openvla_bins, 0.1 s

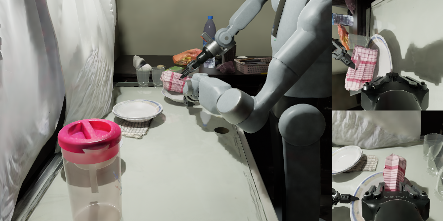R 70 -165 1599, -74 66 9, -8 -23 97, 36. L 88 -48 1508, -14 14 98, 8 99 -13, 3. Camera 553, 0 -93 -38

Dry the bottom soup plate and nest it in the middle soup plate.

134 118 125 127 129 126 78 128 128 128 128 128 128 0
